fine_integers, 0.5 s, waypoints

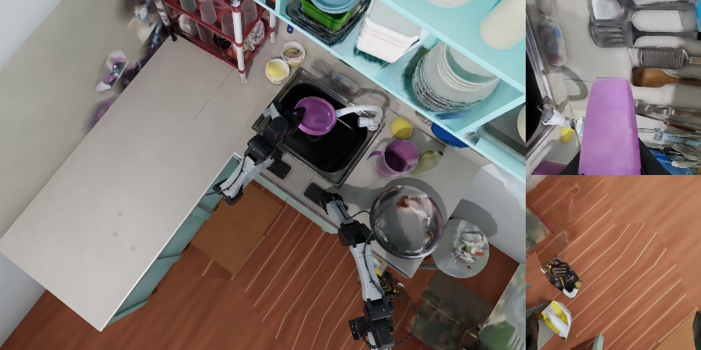R -344 -541 194, -32 -36 -88, -74 67 0, 98. L 169 134 312, 94 -12 -32, 32 -4 95, 22. Camera -307 -30 1656, 14 10 -98, 58 -81 0
-34383,-54138,19352,10878,-24380,2851,9812,16897,13357,31247,15167,13418,9572,2235

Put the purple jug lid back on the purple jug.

-34364,-54145,19363,10898,-24375,2855,9820,15555,1520,29843,16698,7903,6283,1158
